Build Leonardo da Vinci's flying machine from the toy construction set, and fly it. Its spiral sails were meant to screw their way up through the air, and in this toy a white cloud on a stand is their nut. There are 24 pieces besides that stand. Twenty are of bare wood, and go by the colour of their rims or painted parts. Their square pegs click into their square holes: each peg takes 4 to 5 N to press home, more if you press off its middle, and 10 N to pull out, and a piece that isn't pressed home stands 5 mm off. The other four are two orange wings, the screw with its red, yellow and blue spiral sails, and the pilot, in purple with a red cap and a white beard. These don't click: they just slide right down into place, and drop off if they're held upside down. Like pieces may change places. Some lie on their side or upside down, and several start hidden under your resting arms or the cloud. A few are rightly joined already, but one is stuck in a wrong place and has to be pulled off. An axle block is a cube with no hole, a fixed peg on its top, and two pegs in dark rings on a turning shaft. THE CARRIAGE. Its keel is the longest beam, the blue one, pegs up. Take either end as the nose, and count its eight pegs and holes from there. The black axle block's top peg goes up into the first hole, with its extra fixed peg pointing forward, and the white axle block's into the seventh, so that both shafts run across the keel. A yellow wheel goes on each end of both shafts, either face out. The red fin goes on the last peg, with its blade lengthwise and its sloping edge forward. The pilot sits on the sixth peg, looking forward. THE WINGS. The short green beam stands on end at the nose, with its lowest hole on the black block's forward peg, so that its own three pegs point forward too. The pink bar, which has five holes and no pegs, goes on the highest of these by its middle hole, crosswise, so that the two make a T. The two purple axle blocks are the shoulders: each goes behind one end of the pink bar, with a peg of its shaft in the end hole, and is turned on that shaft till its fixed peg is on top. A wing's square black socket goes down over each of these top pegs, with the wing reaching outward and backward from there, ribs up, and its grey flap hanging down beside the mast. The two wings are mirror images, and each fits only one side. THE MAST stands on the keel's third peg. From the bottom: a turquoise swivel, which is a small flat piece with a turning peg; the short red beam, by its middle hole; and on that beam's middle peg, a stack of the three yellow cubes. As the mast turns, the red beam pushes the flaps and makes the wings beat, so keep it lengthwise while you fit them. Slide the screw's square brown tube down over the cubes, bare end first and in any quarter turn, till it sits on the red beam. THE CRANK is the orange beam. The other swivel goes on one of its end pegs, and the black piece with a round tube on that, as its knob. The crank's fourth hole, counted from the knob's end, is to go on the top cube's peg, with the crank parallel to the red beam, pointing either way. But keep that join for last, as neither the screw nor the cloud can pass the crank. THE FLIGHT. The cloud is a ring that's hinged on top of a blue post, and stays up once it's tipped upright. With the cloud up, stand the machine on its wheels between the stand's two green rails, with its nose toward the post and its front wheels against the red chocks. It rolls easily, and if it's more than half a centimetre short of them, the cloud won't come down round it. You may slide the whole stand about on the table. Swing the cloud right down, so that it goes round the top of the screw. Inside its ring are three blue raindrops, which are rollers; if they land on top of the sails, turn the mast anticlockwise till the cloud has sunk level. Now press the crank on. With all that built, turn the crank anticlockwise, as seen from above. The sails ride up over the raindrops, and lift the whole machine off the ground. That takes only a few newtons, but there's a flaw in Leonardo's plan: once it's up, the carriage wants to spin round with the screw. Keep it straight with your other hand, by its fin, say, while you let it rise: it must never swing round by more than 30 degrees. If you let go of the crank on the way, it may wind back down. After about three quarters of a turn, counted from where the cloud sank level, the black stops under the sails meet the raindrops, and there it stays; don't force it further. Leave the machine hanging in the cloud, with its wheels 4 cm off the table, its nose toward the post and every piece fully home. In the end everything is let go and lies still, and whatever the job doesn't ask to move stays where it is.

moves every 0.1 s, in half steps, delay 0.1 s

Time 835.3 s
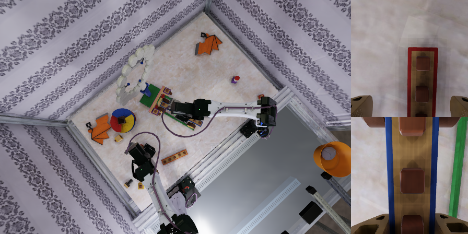C583 R503716279467594506545510589031 L451724224473595514554503584065

R526550516511508478490 L530510502500506487500
R524550515511508478490 L526506503500506487500
R524550515511508478490 L524506502500506487500
R525548513512508479490 L524506502500506487500
R524546515512508479490 L524506502499504489500
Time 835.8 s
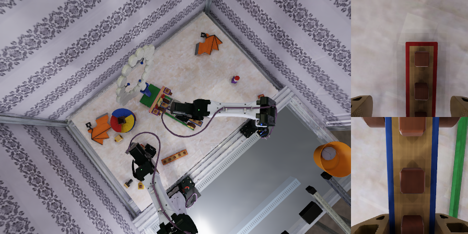C583 R503716279467594506545510589031 L452725224474596514555502583065

R526546516512508479490 L524506502499504489500
R526546516512508479490 L523506501499504489500
R526546516512508479490 L523504501501504490500
R524546515512508479490 L523504501501504490500
R526546516512508479490 L523504501501504490500
R525540513511506481490 L523504501501504490500
R524530512509506484490 L523504501501504490500
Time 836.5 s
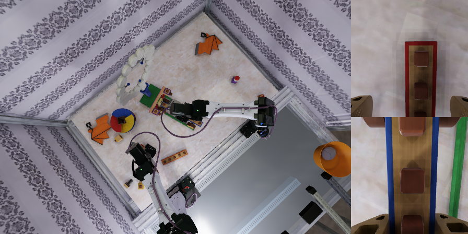C583 R503718279469595507546508588031 L452725224475596514556502583065

R524528512509506484490 L523504501501504490500
R524528512509506484490 L518504500499502492500
R524528512509506484490 L511502499
R524528512509506484490 L507500501
R524528512509506484490 L504500501
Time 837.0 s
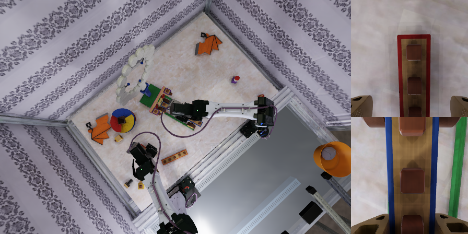C583 R503719280469595508546508588031 L454725224478596515557500582065

R522526511507504485490 L504500501
R518520507505502488490 L503500503
R510508503504500493490
R506502502
R504502501
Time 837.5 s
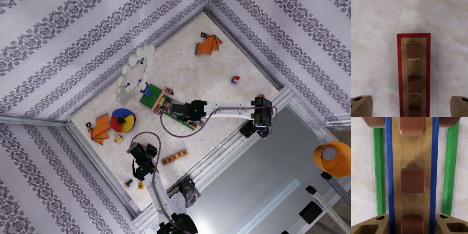C583 R505722281475596511548503588031 L454725224479597515557500582065

R504502501
hold
hold
hold
hold
L499496502
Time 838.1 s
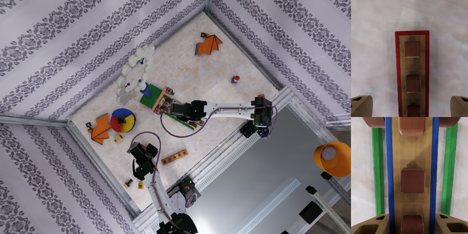C583 R506722281476596511548502588031 L455726224480597515557500582065

L499496502
L499496502
L497496503
L497496503
L497496503
L497496503
R497504500500502503490 L497496503
R497510500 L497496503
R497516500 L497496503
R497522503502504501490 L497496503
R497522503 L497496503
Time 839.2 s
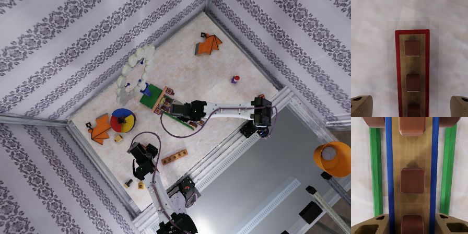C583 R506722281477596512548501588031 L455726224480597515557500582065

R498526506 L497496503
R498526506 L497496503
R498528506 L499496502
R499530507
R502528507
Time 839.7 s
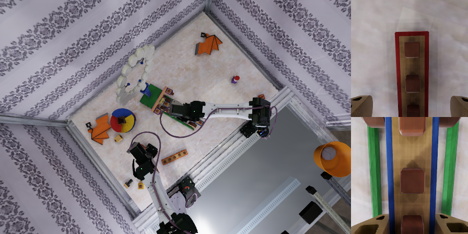C583 R505724281477596513548500588031 L455726224480597515557499582065

R502522507
R502518507
R502516507
R502516507
R502516507
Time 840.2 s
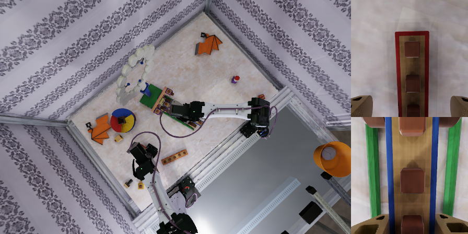C583 R505726281477596513548500588031 L455726224480597515557499582065

R502512507
R500510506
R502510507
R502510507
R502510507
R502510507
R502510507
R502510507
R502510507
R503510505
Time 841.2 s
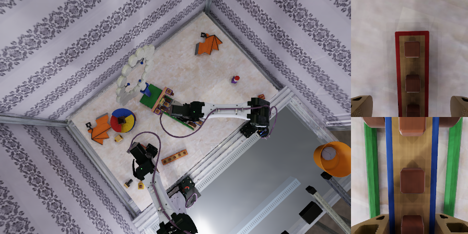C583 R505726281476596513549500587031 L455726224480597515557499582065

R503508503
R503504500
hold
R506512500497502495490
R510522501496502492490
R513528500496502489490
R513528500495502488490
R507528504495502488490
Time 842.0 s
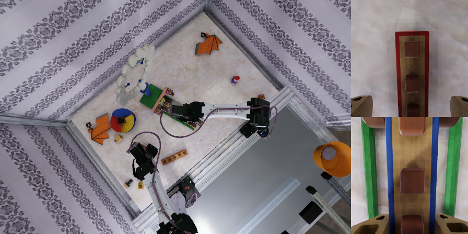C583 R505727282476596513549500587031 L455725224479597515557499582065

R503528505496502489490
R502528507496500489490
R502528507496500489490
R500528506496500489490
R502528504496500489490
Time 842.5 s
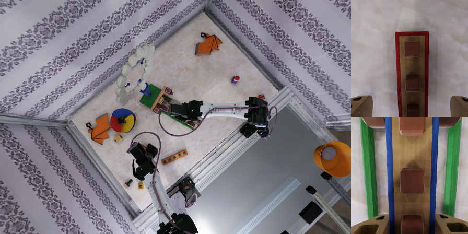C583 R503727283476596513550500587031 L455725224479597515557499582065

R506528502496498489490
R510528501495498488490
R511528499495498488490
R511528499496498489490
R515528497495498488490
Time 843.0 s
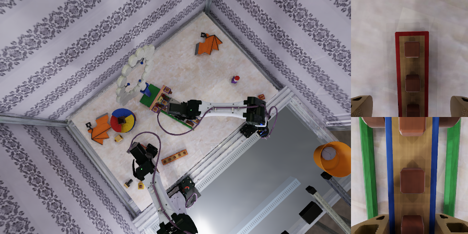C583 R502727284476596513550500587031 L455725224479597515557499582065

R515528497495498488490
R515528497495498488490
R515528497495498488490
R515528497496498489490
R515528497495498488490
R515528497497498487490
R510528498496498489490
R507528498495498488490
R510528498495498488490
R511528496496498489490
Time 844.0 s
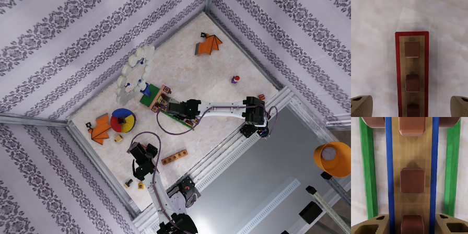C583 R501727284476596513550500586031 L455725224479597515557499582065

R514528496496498489490
R512530495496498489490
R512528495496498489490
R514530496496498489490
R512528495496498489490
R512528495496498489490
R514528496496498489490
R514530496496498489490
R508518496498498493490
R503508497497498497490
R503508497
R503508497
R503510497
R503510497
R503510497
R503510497
R503508497
R503508497
R503508497
R503508497
R503508497 L497518503
R504508498 L496534505
R504508498 L496542505500502497500
R504508498 L495550506
R504508498 L492550506
